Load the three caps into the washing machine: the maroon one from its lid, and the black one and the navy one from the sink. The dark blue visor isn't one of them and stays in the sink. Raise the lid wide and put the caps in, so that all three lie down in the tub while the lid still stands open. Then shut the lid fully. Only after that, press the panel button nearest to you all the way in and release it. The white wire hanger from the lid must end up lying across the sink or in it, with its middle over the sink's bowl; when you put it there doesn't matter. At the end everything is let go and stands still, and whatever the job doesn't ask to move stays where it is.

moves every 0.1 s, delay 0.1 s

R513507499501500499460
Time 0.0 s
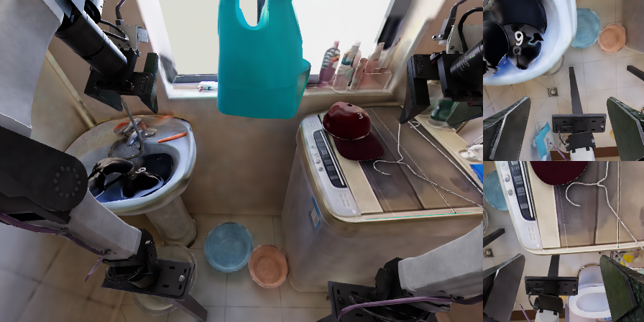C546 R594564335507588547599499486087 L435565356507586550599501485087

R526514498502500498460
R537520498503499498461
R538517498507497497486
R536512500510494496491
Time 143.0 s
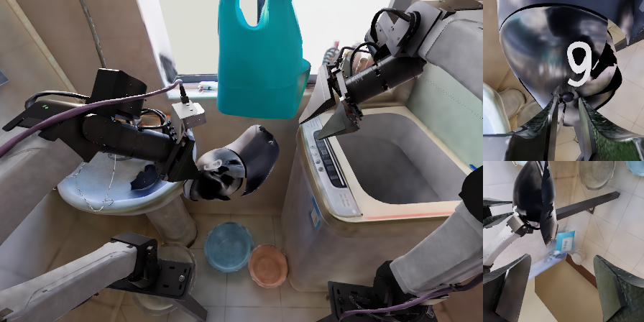C546 R538572341429567519570571511073 L471590328570563534547495412023

R484496495489498507500 L521493498504510491490
R484496495489498507500 L521494498504510491490
R485496495489499506500 L521494498503510491490
R487497495490499506500 L518495499503509492490
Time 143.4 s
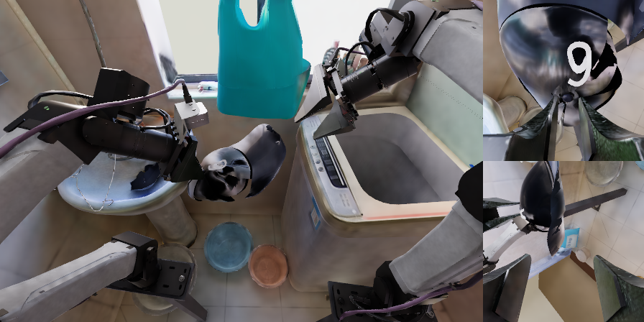C546 R535571340426566516568573510073 L474588327573561531542496409023

R490498496491499505500 L516496500502507493490
R492499496491499504500 L514497501502506493490
R492499497492499504500 L513497501502506493490
R493500497492500504500 L512497501502506494490
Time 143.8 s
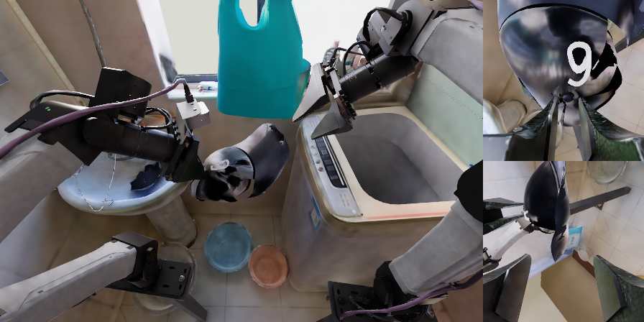C546 R534571340426565515567574510073 L476588327574560530541496409023

R493500497492500504500 L512497500502506494490
R494500497493500503500 L510497501502505495490
R496500497495499502500 L508497501502504496490
R498498498 L505497501501503497490
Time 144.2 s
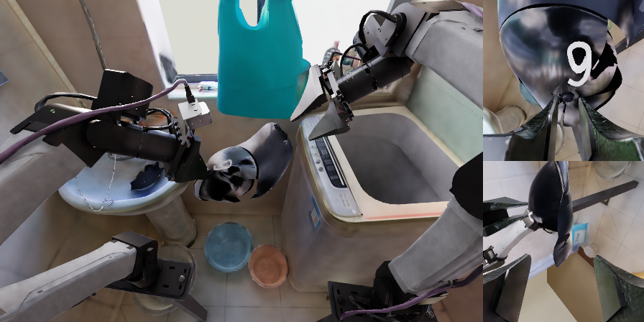C546 R532571340424564511565576506073 L478588327578556528537495407023

R499499498 L503499501
R500500499
hold
L498502500
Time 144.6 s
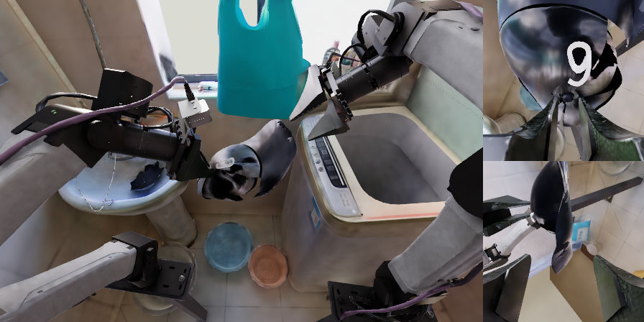C546 R532571339423563510564577505073 L479587327580554527535495406023

L498501500
L498501500
L499501500
hold
hold
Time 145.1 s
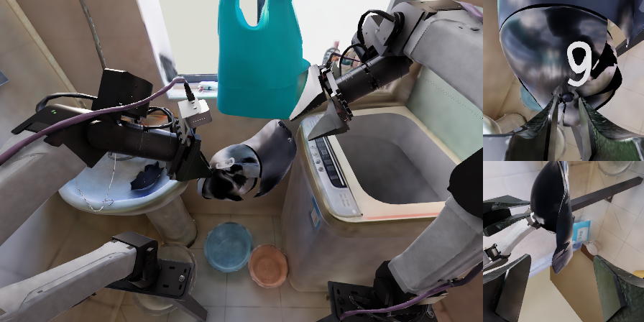C546 R532571339423563510564577505073 L479587327580554527535496406023

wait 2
R497504495502505498500
R493507490504509497500
R491508486507513495500
R492501490513516494500
R489502504513514496500
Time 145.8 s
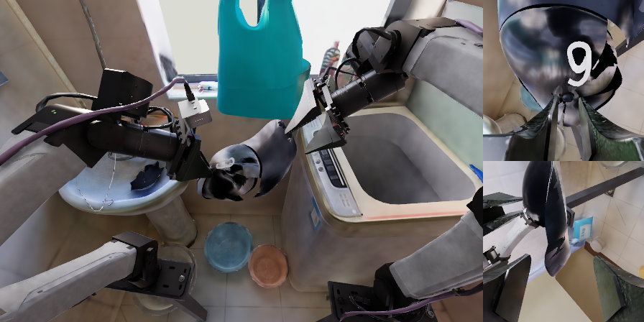C546 R529575332425566511566575499073 L479587327580554527535496406023

R487507516510511497500
R487511525508508498500
R492510523506507498500
R494509521506506499500
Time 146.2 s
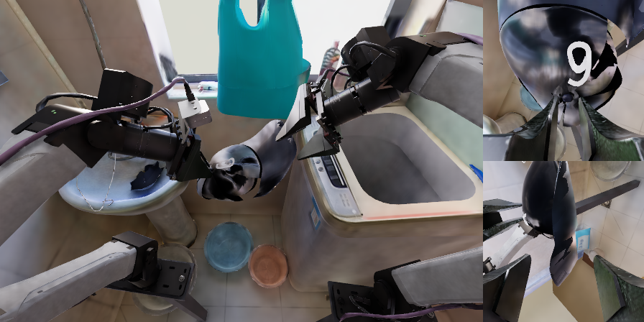C546 R524577330428566519567574499073 L479587327580554527535495406023

R494508520506505499500
R494509518505504498500
R494508517505504498500
R494509517505504498500
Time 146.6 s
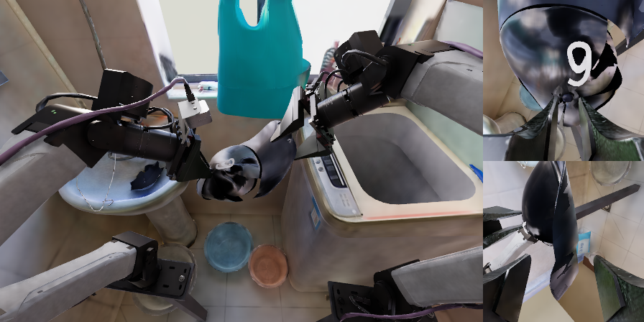C546 R522579332428566520567574499073 L479587327580554527535495406023

R495510517504504499500
R494509517504504499500
R496507517504504499500
R498505515505503499460
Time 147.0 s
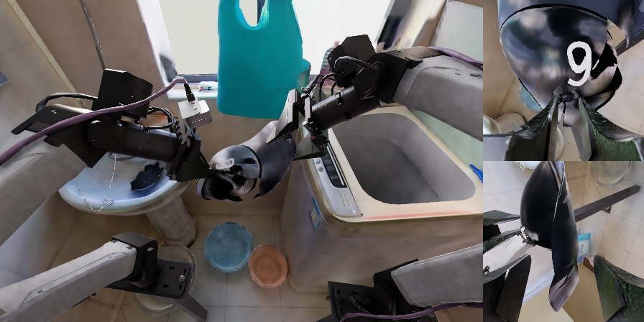C546 R520581333428566520567574498073 L479587327580554527535495406023

R500504514505503498460
R501504513505503498460
R500502512504503499466
R499501511504502500471
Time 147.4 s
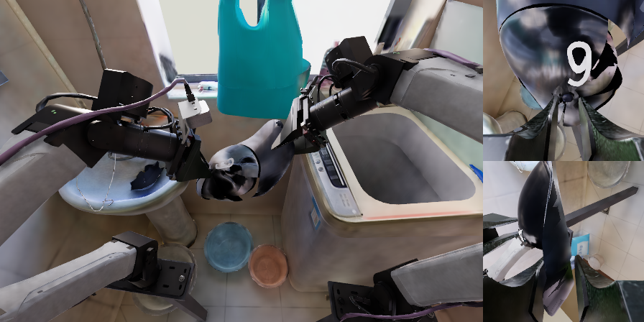C546 R520582334429567521568573498029 L479587327579555528536496407023

R499500511504502500472
R499500511504502500472
R499499510504502500490 L501499499
R500498508504502500490 L501499498
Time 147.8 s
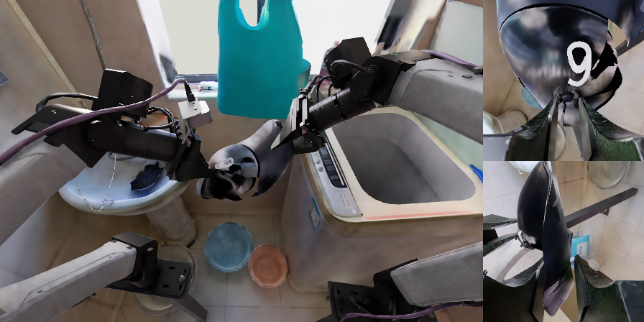C546 R520582335429567522568573498028 L478587328578555529536496407023

R500498507503502500490 L502498497
R500497505503501500490 L502499497
R500497504 L503499496
R500497504 L503499496
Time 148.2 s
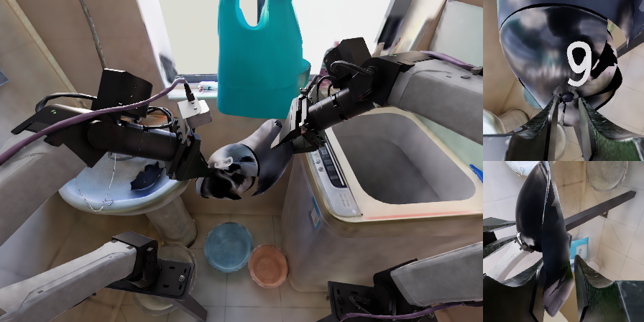C546 R520583336430567524569573498028 L478587328578555529537497407023

R500497503 L503499496
R500497503 L502499496
R500497503 L502499496
R500497503 L502499496
R499497502 L502499496
R500497502 L502499496
R500497502 L502499496
R499497502 L502499496
R499497502 L502499496
R500497502 L502499496
R500497502 L502500496
R499498502 L502499496
R499497501 L502500496
R499498501 L502500497499501499538
R499497502 L502500497499501499538
R500498501 L500501499500500500531
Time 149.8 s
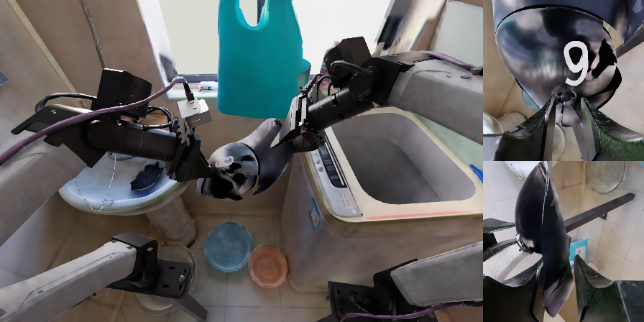C546 R520582337430566526569573500028 L479587327580553527534495406043

R500500494497500500490 L496503506502497503500
R500500494496500500490 L495504506502496504500
R500500494496500500490 L495504507501496504500
R500500494496500500490 L495504506502496504500
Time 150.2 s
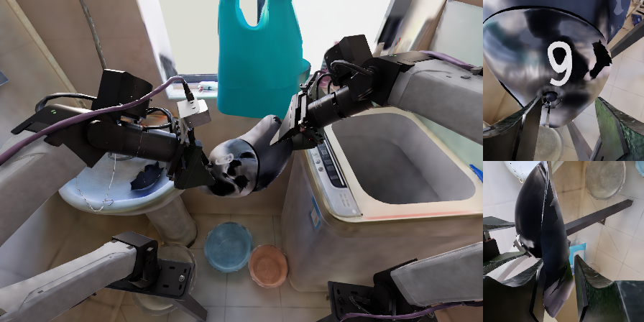C546 R520582338430566527569573502028 L480586326582552524532493406060

R500500494496500500490 L484495504501496504500
R500501494496500500490 L473484500502496503500
R500501494496500500490 L465476498501497503500
R516502499499502497490 L466472500501499503500
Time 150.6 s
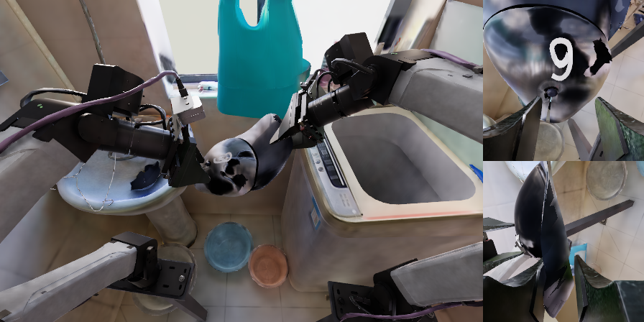C546 R519581338430565528568573501028 L476582326581552527535495407060

R530501503501505493490 L472473501500502503500
R542499506504507490490 L476472503499503502500
R536500503504505490490 L483482500499503502500
R537500500505503489490 L490493496500503502500
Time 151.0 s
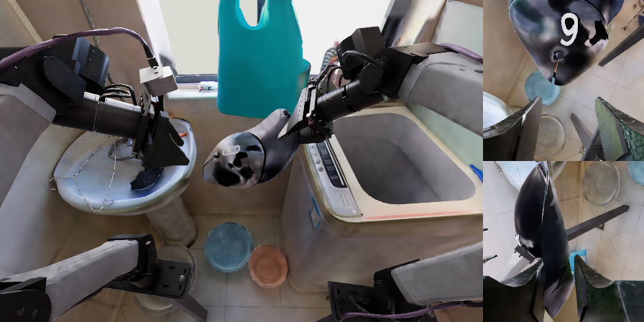C546 R526580342434567534570571497028 L467571329580553530537495407060

R539498498505503487490 L495502494500503502500
R546495499507504486490 L495503496
R538496497505503488490 L494502500
R538497495505503488490 L494502502
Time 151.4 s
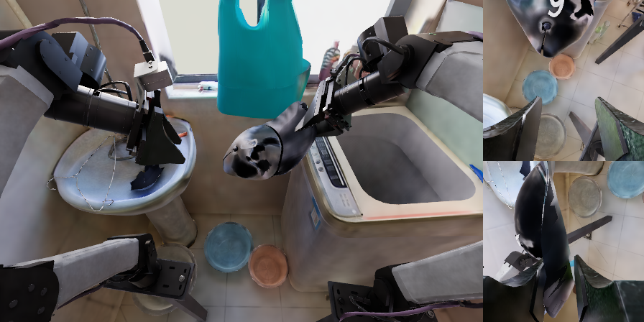C546 R537578346443570543576565496028 L467570327581553525534494406060

R540497495505503487490 L495501502
R546496497506505486490 L497501502
R537496496505503488490 L497501502
R536495495505503487490 L498501502
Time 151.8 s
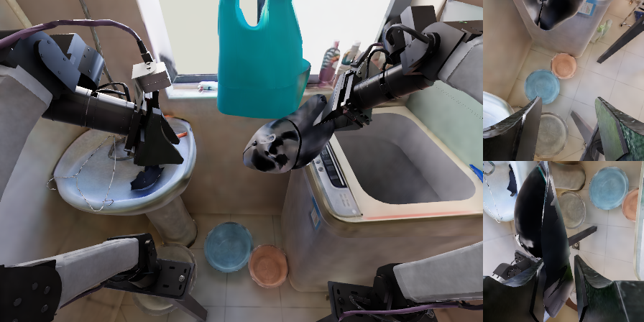C546 R549576349452572550581558493028 L466571327580554526534495406060

R538495495504503486490 L498501501
R546494497505505485490
R538496495503503487490
R537498495503503487490
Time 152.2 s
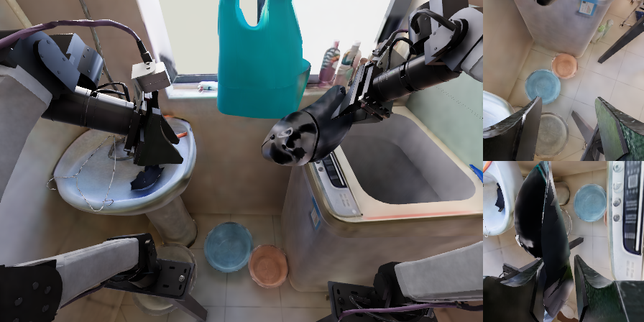C546 R560573351463573558585551491028 L466571327580554527534496406060

R538498495503503487490
R545497498503504485490
R537498497502504487490
R536498497502503487490
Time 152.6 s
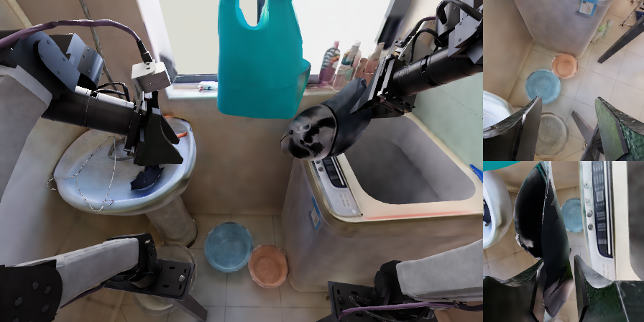C546 R571570353474572564589544487028 L466571327580554527534496406060

R538501498501503486490
R546499501502505485490
R538501500501504487490
R538503502500503487490
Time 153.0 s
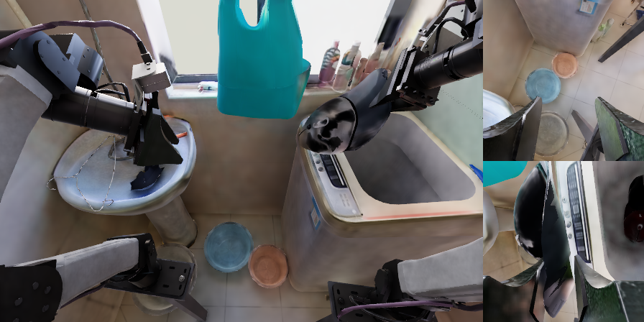C546 R582567353485571569592536483028 L466571328580554527535496406060

R541504505501503486490
R549501507502505485490
R541502505502504487490
R541502507502504486490
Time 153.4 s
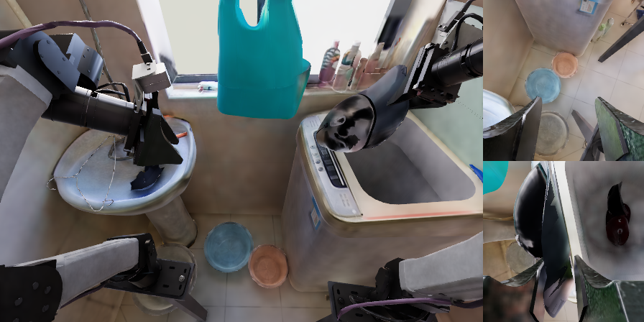C546 R592566354495570571593529478028 L466571328580554527535496406060

R543502509502503484490
R551503511503505483490
R543503509502504485490
R541510510501503485490
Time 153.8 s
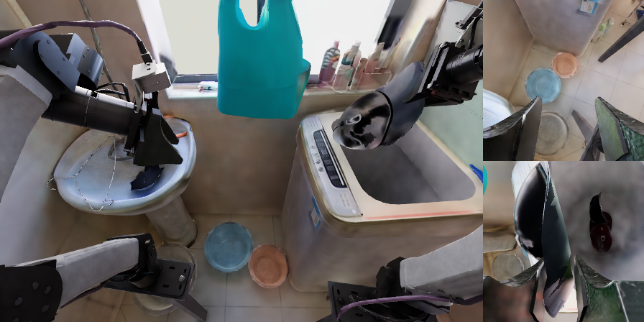C546 R603566356505568573594521473028 L466571328580554527535496406060

R541517511499503485490
R546525512498503485490
R543539511494503486490
R536549510492502488490
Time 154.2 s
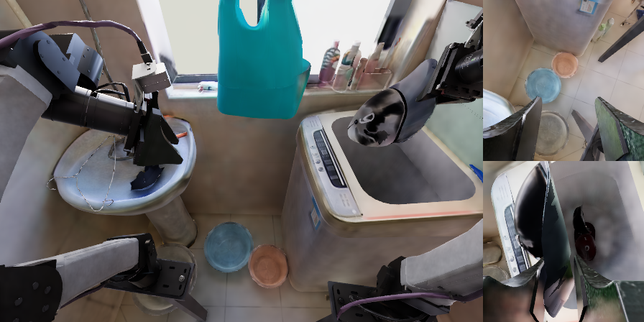C546 R613568359514566574595513470028 L466571328580554527535496406060

R529553510491501489490
R522540506493500491490
R519539505494499492490
R517541505494499492490
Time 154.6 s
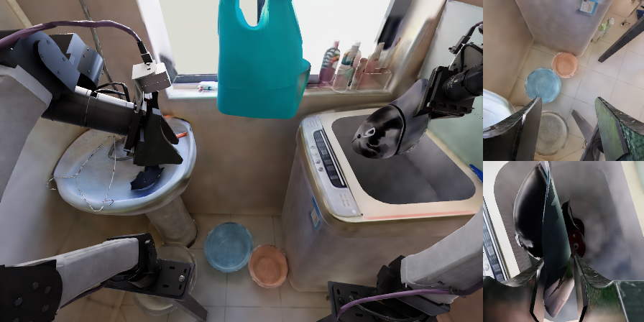C546 R618581362518570569595507468028 L466571328580554527535496406060

R516550505492499493490
R514544503492499494490
R513546502492498495490
R512545501493498495490
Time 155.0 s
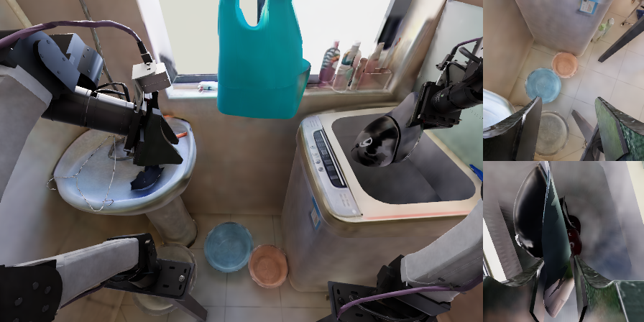C546 R621591364519573566595504468028 L466571328580554527535496406060

R511552501492497495490
R509545499492498495490
R508547498492498495490
R508547498492497495490
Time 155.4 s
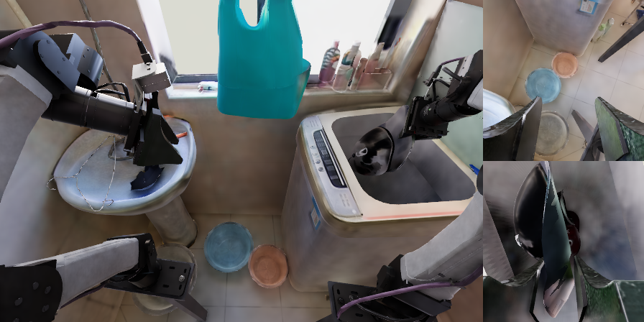C546 R622602365518576563595503469028 L466571328580554527535496406060

R507553499492497496490
R506546497492497496490
R504548496492497496490
R503548496492496496490
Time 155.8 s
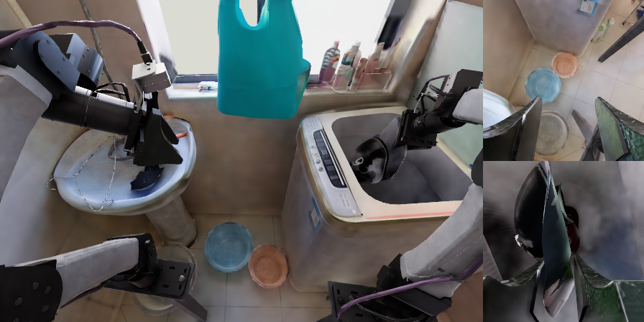C546 R623614366517579559595503469028 L466571328580554527535496406060

R503554497492496496490
R501547495492496496490
R499548493491496496490
R499548495492495496490
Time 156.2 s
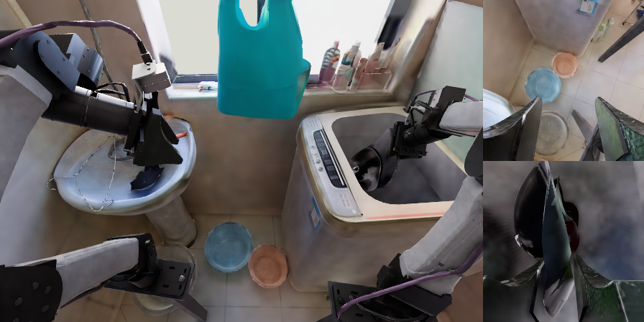C546 R624625367516581556595502470028 L466571328580554527535496406060

R499555495492495496490
R498548492492496497490
R497549490491496497490
R497548492492495497490
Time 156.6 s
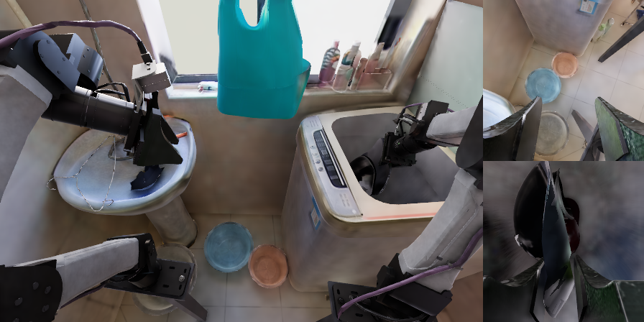C546 R624636368515583554596502471028 L466571328580554527535496406060

R497555494493495496490
R496548490492495497490
R494549488492495497490
R495548490493495497490
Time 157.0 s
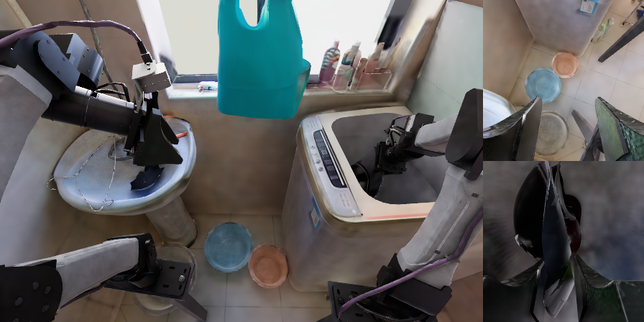C546 R623648369513585551596502473028 L466571328580554527535496406060

R494555491493495497490
R494547488493495497490
R493548487493495497490
R493547489494495496490
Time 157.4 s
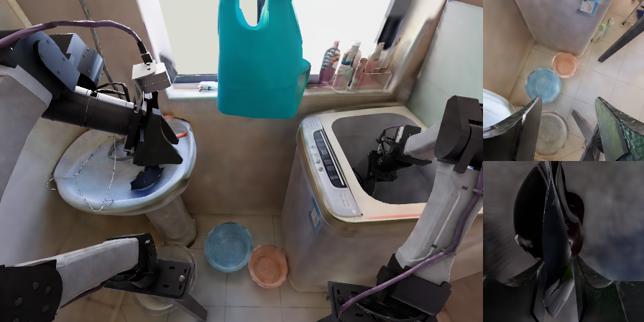C546 R622659370512586550597502474028 L466571328580554527535496406060

R493554491495495496490
R492546488494495497490
R493545489495495497490
R495544492497495496490
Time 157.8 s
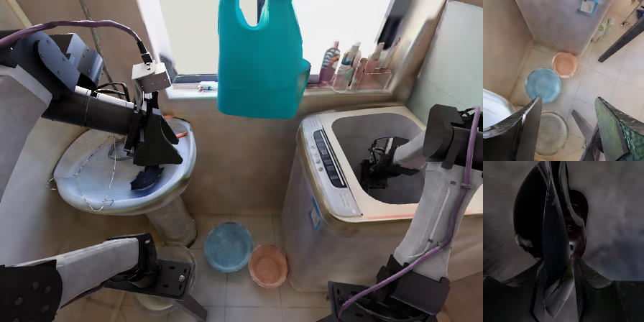C546 R620672371511586549597502476028 L466571328580554527535496406060

R494551494498494496490
R494543493498494496490
R494541496500494496490
R494543496501494496490
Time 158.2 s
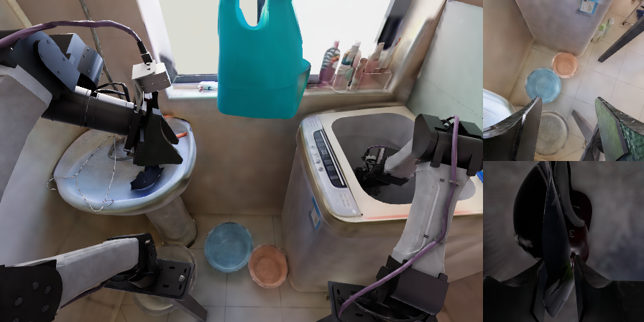C546 R619683371510586551597502477028 L466571328580554527535496406060

R494549496501494496490
R495541496501494496490
R495535496501495496490
R495530496502495496490
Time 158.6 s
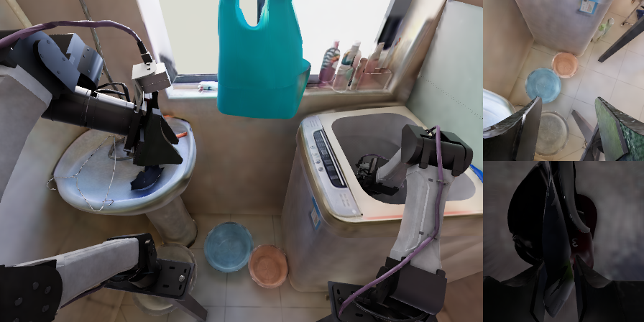C546 R617694372510584554598502479027 L466571328580554527535496406060

R495529497502495496490
R495526497503495496490
R496522498502495496490
R496519498502495496490
